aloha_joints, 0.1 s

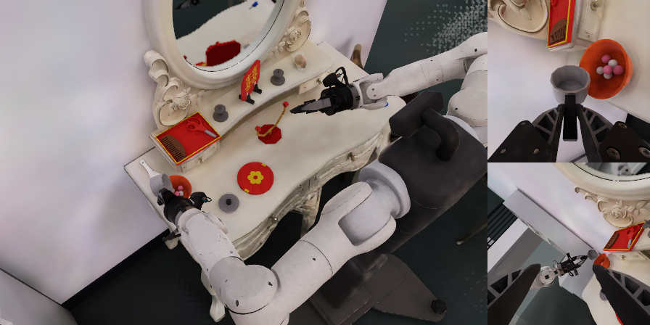R joints -13 -21 -17 -121 121 -7 30, 358 6 410, 32 94 9, 59 -12 -80, 74. L joints 66 8 -29 -107 -9 9 10, 460 451 262, 86 0 -50, -50 -10 -86, 16. Camera -124 614 1357, 41 -33 -85, -63 -77 0
[1.151, 0.140, -0.507, -1.861, -0.157, 0.161, 0.176, 0.19, -0.230, -0.367, -0.304, -2.111, 2.107, -0.114, 0.525, 0.90]

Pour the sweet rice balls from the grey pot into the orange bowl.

[1.116, 0.144, -0.548, -1.778, -0.284, 0.025, 0.010, 0.00, -0.230, -0.367, -0.304, -2.111, 2.107, -0.114, 0.525, 0.91]
